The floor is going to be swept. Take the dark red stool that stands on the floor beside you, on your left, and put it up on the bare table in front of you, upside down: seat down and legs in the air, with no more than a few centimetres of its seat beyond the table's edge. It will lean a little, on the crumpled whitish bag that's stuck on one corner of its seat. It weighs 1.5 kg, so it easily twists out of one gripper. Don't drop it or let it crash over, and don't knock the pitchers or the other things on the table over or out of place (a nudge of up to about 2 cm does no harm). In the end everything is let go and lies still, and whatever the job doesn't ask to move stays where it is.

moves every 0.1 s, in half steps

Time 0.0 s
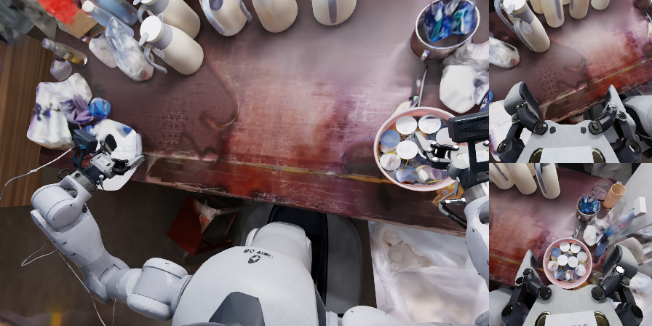C569 R549657279491555583599497513126e576672170 L351655279540560570587499451126e321663171

L477516508500490500500
L452530519500482498500
L441542514498478496500
L439544508496476498500
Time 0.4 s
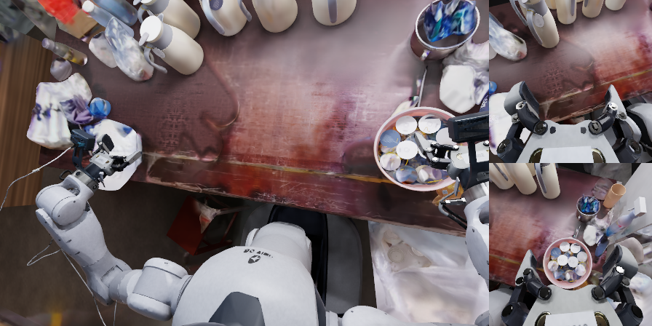C569 R549657279491555583599497513126e576672170 L341661282530559574593499463126e323665169

L440542506496478500500
L439540498494478501500
L439542490492478503500
L438540488492478505500
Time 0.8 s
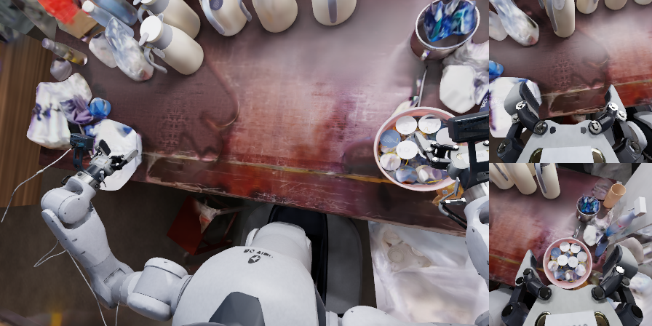C569 R549657279491555583599497513126e576672170 L329668282517563576598500478126e324667166

L442538480492478505500
L443538472491480507500
L444536467491480509500
L448534463489482509500
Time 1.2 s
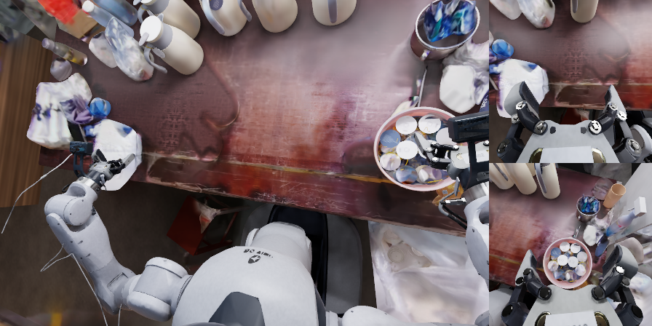C569 R549657279491555583599497513126e576672170 L317676276502568573600505492126e326669161

L451534457489484509500
L451532457489484511500
L455534452489486511500e510488463
L459534450489488513500e512486459
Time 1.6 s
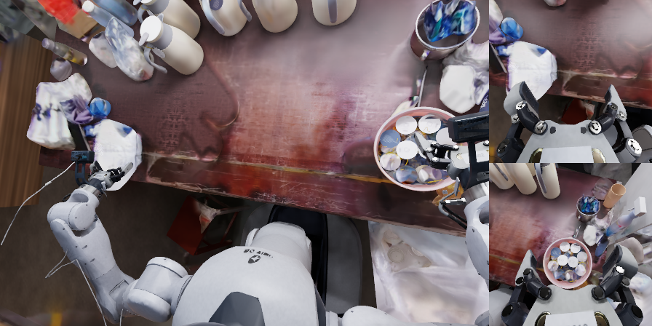C569 R549657279491555583599497513126e576672170 L307683267489573567599513502126e329668155

L456536446487488513500
L462536448487492513500
L464536447489494513500
L466536447489492513500
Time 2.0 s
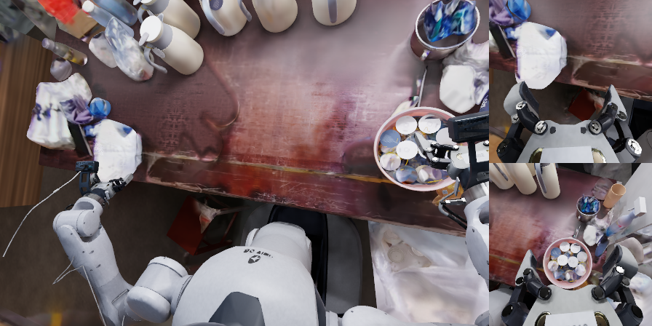C569 R549657279491555583599497513126e576672170 L299690257477577560597524507126e333668147

L468540447489494513500
L473544449491496513500e526490457
L474546446491496513500e528490457
L476548444489498513500
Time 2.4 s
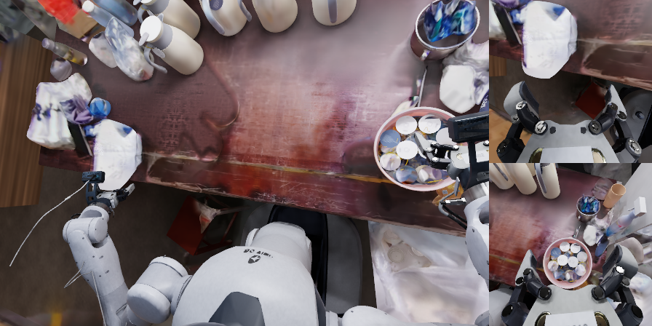C569 R549657279491555583599497513126e576672170 L292698246467577555593535508126e338667140

L479552448491500511500
L481552450491500511500
L483556449493500511500
L487558451493502509500
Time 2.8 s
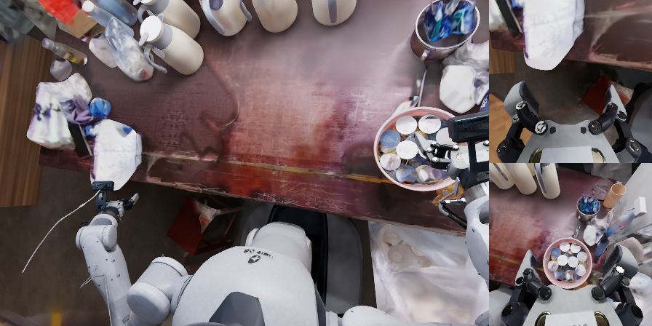C569 R549657279491555583599497513126e576672170 L288708237460576551590544505126e345668133

L489560451493502509500
L487560455495502509500
L491564455495504507500
L493564454495504507500e541518484
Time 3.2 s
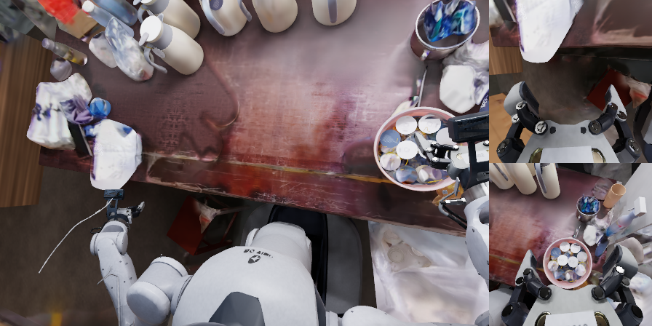C569 R549657279491555583599497513126e576672170 L285719228456574550586551501126e352669128

L496566456495504507500e541520486
L500568462499506506500
L500568462498506504500
L504570457496506504500
